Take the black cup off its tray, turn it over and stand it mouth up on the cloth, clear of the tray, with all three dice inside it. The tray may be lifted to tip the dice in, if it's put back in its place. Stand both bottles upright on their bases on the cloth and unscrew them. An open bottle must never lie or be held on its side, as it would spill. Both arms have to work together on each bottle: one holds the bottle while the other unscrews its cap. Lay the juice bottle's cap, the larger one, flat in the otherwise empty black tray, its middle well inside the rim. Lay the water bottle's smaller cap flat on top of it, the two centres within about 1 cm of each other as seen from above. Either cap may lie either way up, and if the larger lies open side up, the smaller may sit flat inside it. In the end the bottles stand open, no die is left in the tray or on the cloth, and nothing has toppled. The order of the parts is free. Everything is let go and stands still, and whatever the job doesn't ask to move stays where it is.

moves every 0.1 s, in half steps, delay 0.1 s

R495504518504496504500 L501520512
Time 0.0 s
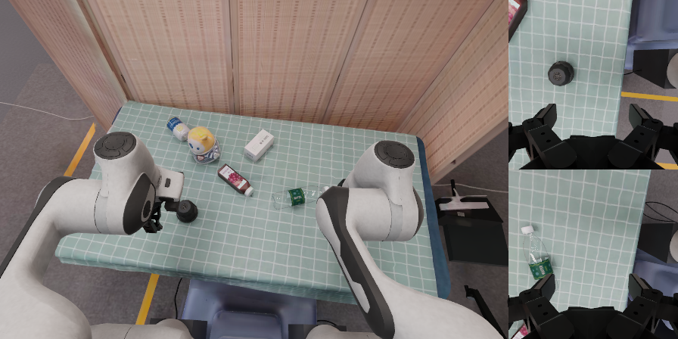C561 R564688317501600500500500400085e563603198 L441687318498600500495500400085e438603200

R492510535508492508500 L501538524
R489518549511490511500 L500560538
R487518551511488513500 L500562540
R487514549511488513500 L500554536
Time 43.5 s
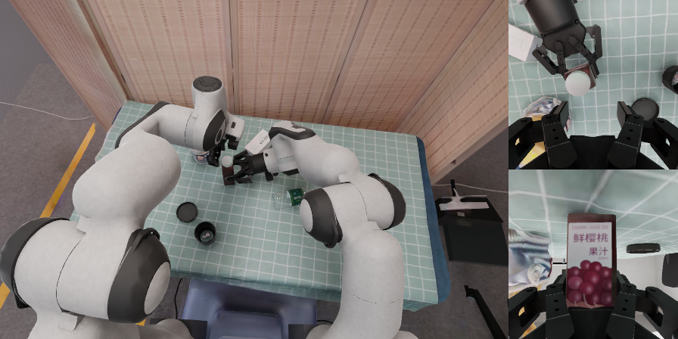C561 R477742380407534488513501401047e554637303 L474707376500600500478500403058e446602267

R500510500 L509518512
R500510500 L511522511
R500510500 L511516511
R500510500 L509512510
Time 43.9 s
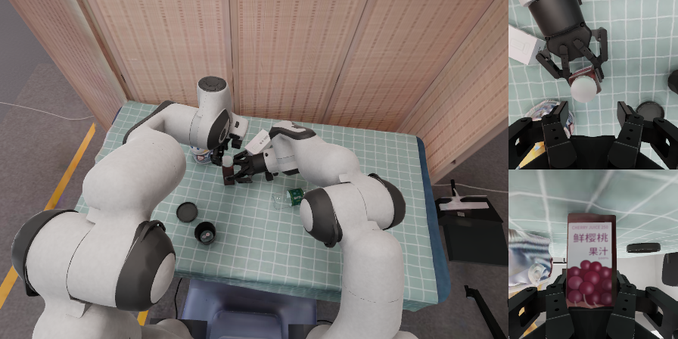C561 R477742380407534488513500401047e554638303 L476710378500600499478499403058e447603271

R500510500 L507512510
R500508500 L509514510
R500508500 L509512510
R500508500 L506508508
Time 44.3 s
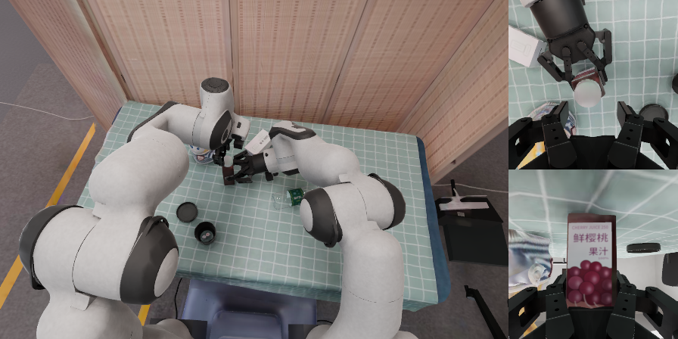C561 R477742380407534488513500401047e554638303 L478712380500600499478499403058e448605273

R500508500 L502504504
R500508500
R500508500
R500508500
R500508500
R500508500
R500508500
R500508500
R500508500 L506516504
R500508500 L510526505
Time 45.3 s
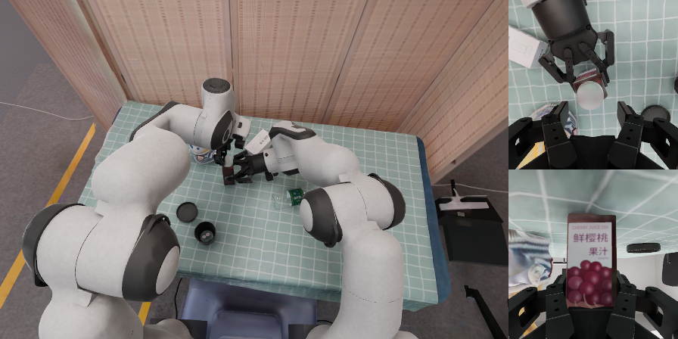C561 R477742380407534488513500401047e554638303 L478713380500600500478499403058e448605274

R500508500 L510524505
R500508500 L504516504
R500508500 L498510502
R500508500 L500514500
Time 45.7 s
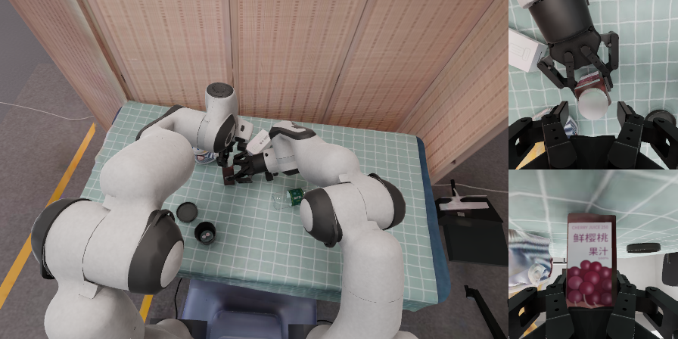C561 R477742380407534488513500401047e554638303 L480717381500600500478499403058e449607276

R500508500 L500518500
R500508500 L500514500
R500508500 L500512500
R500508500 L500510500
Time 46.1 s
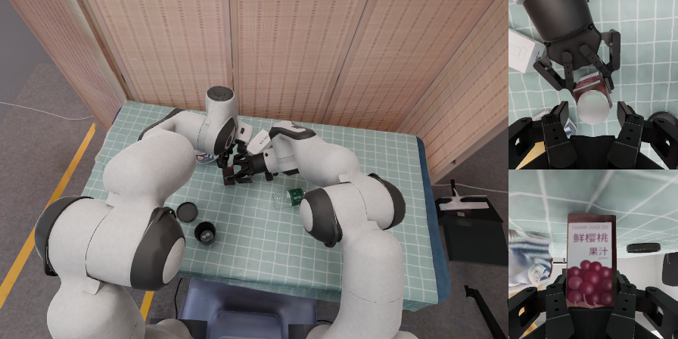C561 R477742380407534488513500401047e554638303 L480721381500600499478499403058e449607277

R500508500 L500506500
R500508500
R500508500
R500508500
